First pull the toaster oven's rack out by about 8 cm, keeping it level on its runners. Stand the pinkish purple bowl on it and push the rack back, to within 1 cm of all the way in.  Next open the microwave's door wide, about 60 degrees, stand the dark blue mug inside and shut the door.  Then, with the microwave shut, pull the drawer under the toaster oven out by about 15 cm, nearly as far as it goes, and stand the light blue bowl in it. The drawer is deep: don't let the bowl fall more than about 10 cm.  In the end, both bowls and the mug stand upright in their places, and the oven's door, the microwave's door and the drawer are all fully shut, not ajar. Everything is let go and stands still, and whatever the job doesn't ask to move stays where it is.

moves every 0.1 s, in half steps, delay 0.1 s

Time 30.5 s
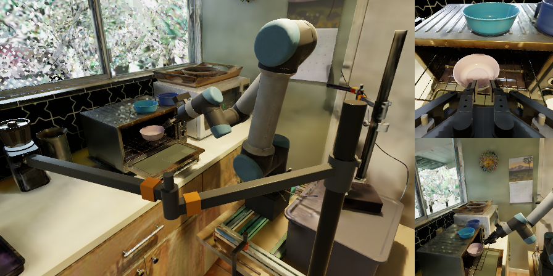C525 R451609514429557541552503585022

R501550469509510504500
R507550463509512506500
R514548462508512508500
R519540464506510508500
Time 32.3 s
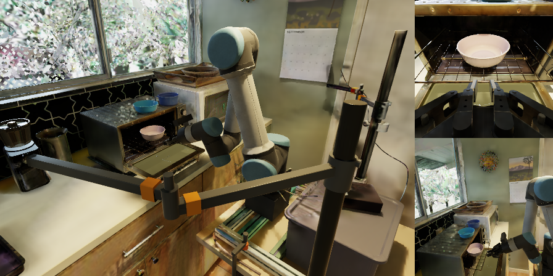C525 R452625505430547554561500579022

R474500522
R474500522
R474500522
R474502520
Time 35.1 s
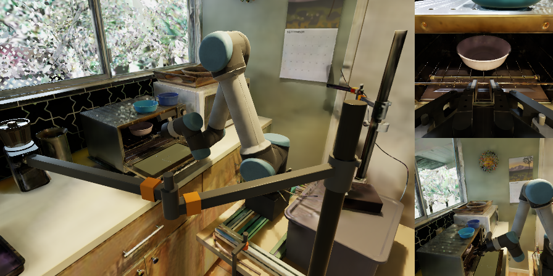C525 R433625520430547554561500579022

R494500507
R495502505
R495502505
R495502505
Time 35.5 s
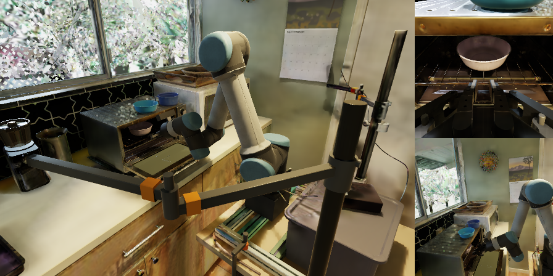C525 R432625520430547554561500579022

R497500505
R497500503
R499502504
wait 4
R505498505501500496500
R516496517503498488500
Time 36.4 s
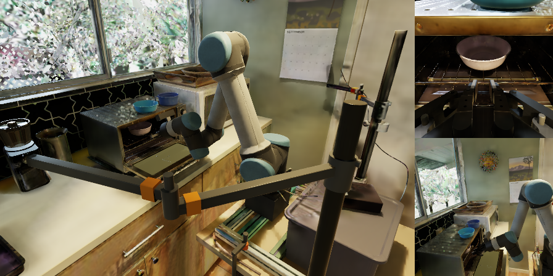C525 R431625521430547554561500579022

R534494529505494479500
R554494538505492470500
R572494541503488464500
R585496538502486461500
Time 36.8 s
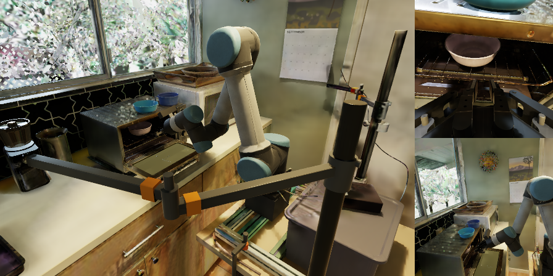C525 R438625527435556552557489582022

R594498530500484461500
R597502518499482465500
R593504507496482468500
R581506498494484474500
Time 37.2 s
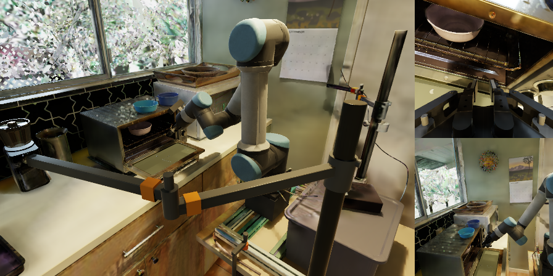C525 R455625532446571545544477587022

R561506495494488482500
R539504493497492489500
R517502496
R505500497
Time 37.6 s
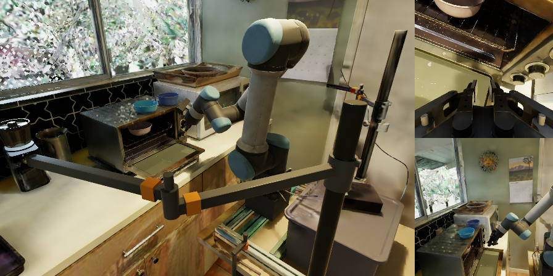C525 R465626531451578540535476591022

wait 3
R502502500
R504506507499496496500
R506514516499490489500
R510520525496486484500
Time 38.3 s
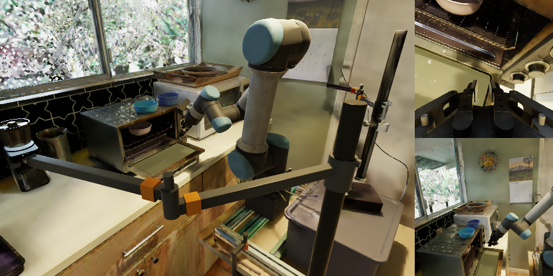C525 R466626531452578539534476591022

R515524533493482480500
R520526536489476479500
R523526539487472476500
R530524538487468478500
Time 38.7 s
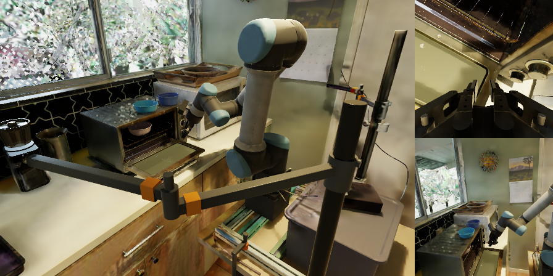C525 R469630536458585530520476595022

R534522537485466480500
R538518536482464483500
R539512533479464486500
R542506529477464492500
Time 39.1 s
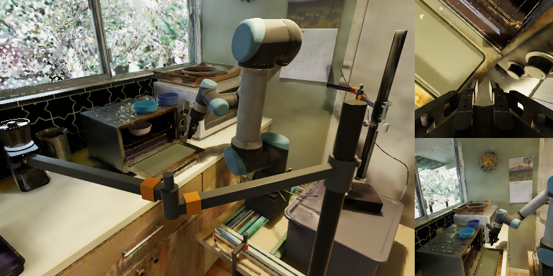C525 R476635543466593510493487599022

R542498523478464497500
R542492521479466501500
R539488516480468505500
R538484514480472507500
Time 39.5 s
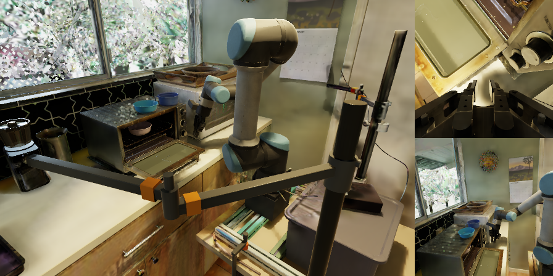C525 R484635547468594489471501596022

R532482512483476510500
R529480509485480509500
R521482507489484510500
R515486506492488508500
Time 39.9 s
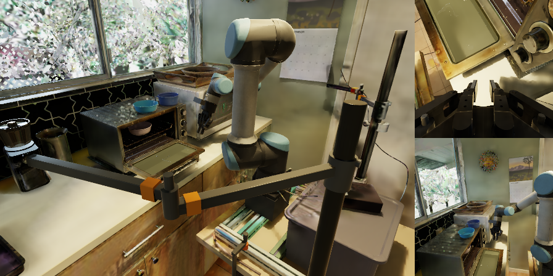C525 R490632549466590474456509590022

R509492504495492505500
R503496503
hold
hold
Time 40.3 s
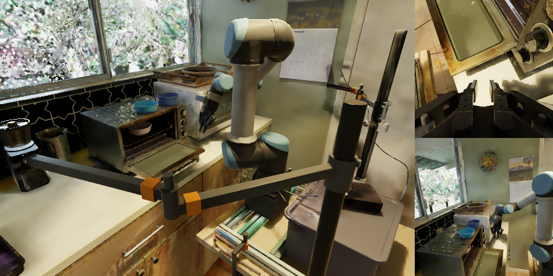C525 R491630549465588470452511587022

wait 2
R499506498499500504500
R498524491493494511500
R496548484484488521500
R493568478480484532500
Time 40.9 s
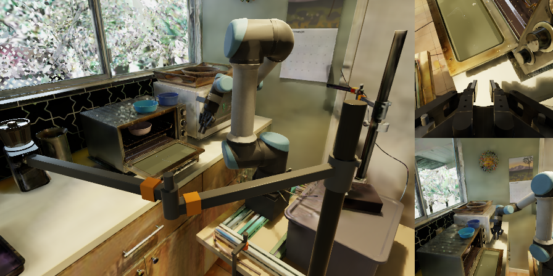C525 R491632549463587468451510587022

R493576471478486540500
R491574469478490546500
R491566471480494547500
R492554475485498544500
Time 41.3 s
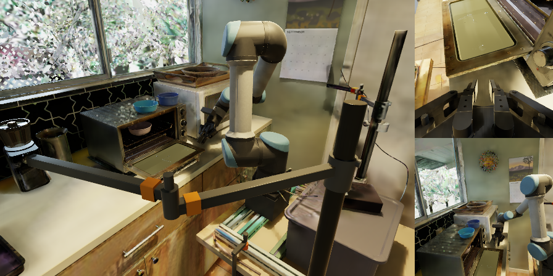C525 R489646544445569452440508580022

R495540480491500535500
R497524487495502521500
R498510493498500510500
R499502498
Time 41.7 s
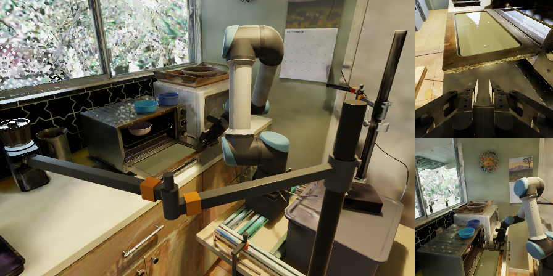C525 R488652541433554449439500579022

hold
hold
hold
R492504490
R486508482
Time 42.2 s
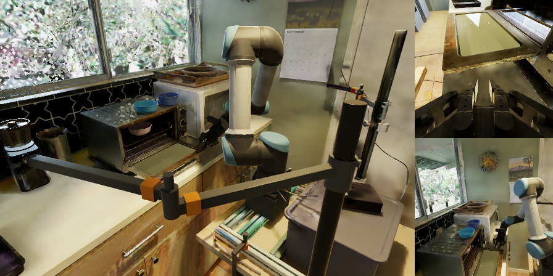C525 R488653541433553448439500579022

R480510474
R486506482
R486504482
R484502482
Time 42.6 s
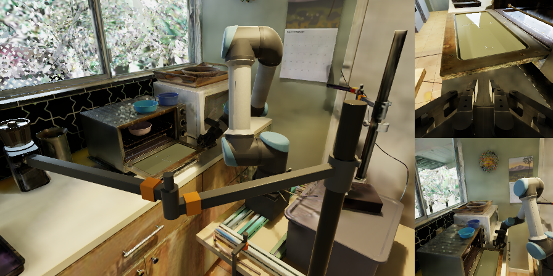C525 R485654537433553448439500579022

R478502474
R484488482502502500500
R493476488
R498466493500504500500
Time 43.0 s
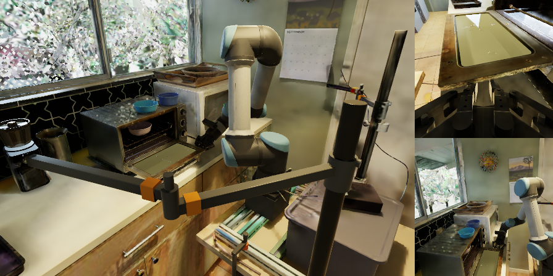C525 R482653534433553449439500579022

R498478493
R499476496
R499474498
R499466498502502500500
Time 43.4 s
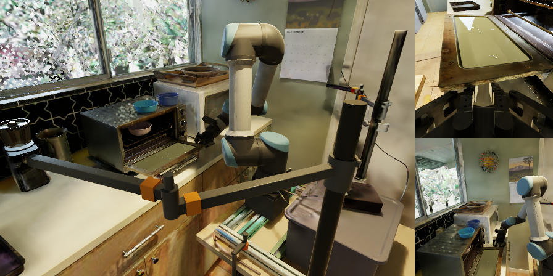C525 R482649533432553449440500580022

R498476500
R498476501500504500500
R495474503500506500500
R493466502500508500500
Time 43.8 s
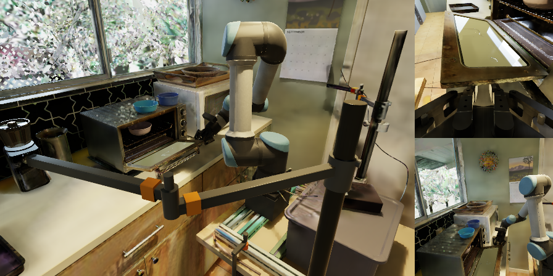C525 R482644533431553451442500581022

R495476503
R495476503500506500500
R493474504500508500500
R490466506500510500500
